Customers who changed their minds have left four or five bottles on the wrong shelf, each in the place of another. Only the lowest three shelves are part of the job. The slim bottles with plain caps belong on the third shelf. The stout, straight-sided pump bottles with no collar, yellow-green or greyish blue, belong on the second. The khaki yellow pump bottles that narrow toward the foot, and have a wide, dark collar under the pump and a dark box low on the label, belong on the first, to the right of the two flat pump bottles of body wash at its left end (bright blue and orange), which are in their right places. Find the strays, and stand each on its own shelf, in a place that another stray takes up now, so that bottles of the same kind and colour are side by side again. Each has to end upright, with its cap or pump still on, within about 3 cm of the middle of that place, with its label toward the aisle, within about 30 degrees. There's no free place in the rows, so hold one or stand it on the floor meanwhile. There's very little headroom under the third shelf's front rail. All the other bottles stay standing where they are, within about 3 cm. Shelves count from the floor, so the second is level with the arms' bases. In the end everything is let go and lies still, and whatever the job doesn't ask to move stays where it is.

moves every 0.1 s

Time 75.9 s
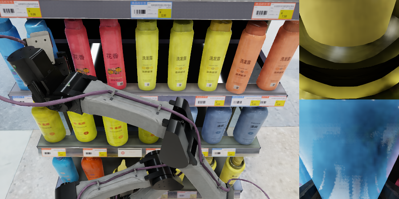C546 R434604389469518593595499532057 L476749365469527591595510529074

R488518519495500497490 L502502517500498495490
R490517517495501497490 L504501519500499493490
R490515515496501498490 L503500520500499493490
R491514513497501498490 L507502524500499491490
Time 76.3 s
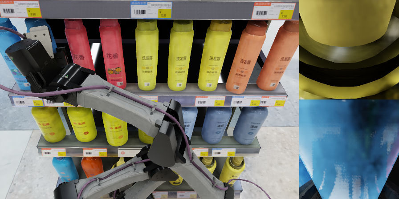C546 R432604393469521593595499532057 L473749370465526590594510533074

R492515512497501498490 L514504529501500488490
R493516511497501498490 L514506532501500486490
R493517510498501498490 L515507532501501485490
R494519509498501497490 L515505527501503485490
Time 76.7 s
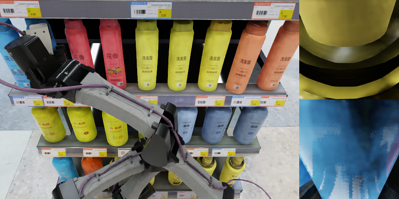C546 R432604395469523592595499532057 L470751377459525588591510540074

R493518508 L515504523501504486490
R492515508499501500490 L516503521502504486490
R491514508 L518503521502504485490
R492513507 L518502520503504484490
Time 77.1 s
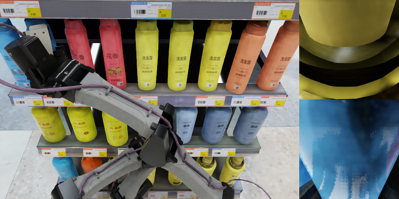C546 R432604395469524592595498532057 L468753380456526586590512542074

R492512508 L519501517503505484490
R493510506499501502490 L517500515503504485490
R494508505 L515500514503504486490
R495506504500500501490 L514500514503503486490
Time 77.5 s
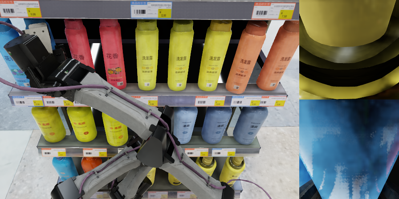C546 R431603395468523592594499533057 L467753381454526585589512544074

R494508504 L515500513503503487490
R493511505 L516499512503504486490
R493511505 L518499512503504486490
R494510505 L518499512503505486490
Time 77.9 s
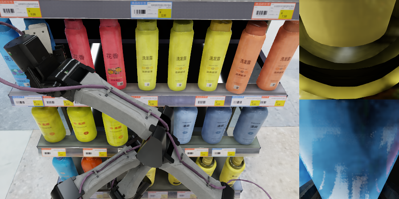C546 R431604395468524592594499533057 L467754382453526585588513545074

R495506505 L518499512503505486490
R495504504 L519498512504505485490
R496501504501501503490 L518498512504504486490
R497501504501501503490 L518497511504504487490
